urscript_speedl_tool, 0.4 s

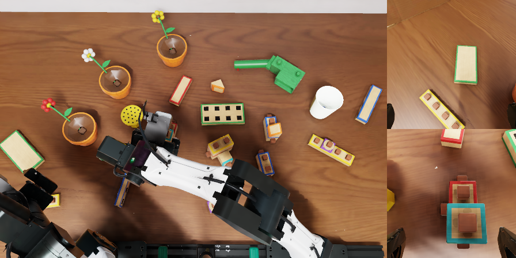R -91 834 275, 13 76 63, 97 3 -24, 75. L -379 677 108, -64 57 52, 63 0 78, 91. Camera 901, 0 94 34, 100 0 0

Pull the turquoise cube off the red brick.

speedl(in_tool([0.000, -0.001, 0.020, 0.01, 0.00, 0.00]), a=5) # right
rq_move(43) # right
speedl(in_tool([0.000, 0.000, 0.000, 0.00, 0.00, 0.00]), a=5) # left
rq_move(0) # left
